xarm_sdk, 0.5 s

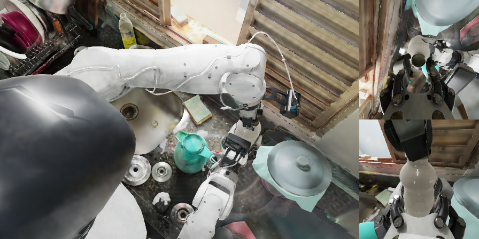R 509 -141 347, 98 19 4, 19 -98 0, 76. L 506 -134 425, 13 -24 -96, -90 -44 -1, 35. Camera 125 -183 1179, 31 26 -92, 64 -77 0
right.set_servo_cartesian([508.9, -141.4, 347.4, 2.9, -87.7, -171.9])
right.set_gripper_position(540)
left.set_servo_cartesian([506.5, -134.2, 425.5, -179.4, -15.8, -63.9])
left.set_gripper_position(250)

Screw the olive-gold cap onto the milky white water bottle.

right.set_servo_cartesian([508.9, -141.4, 347.4, 1.2, -87.8, -170.3])
right.set_gripper_position(274)
left.set_servo_cartesian([507.1, -134.0, 425.6, -179.6, -15.9, -65.9])
left.set_gripper_position(0)
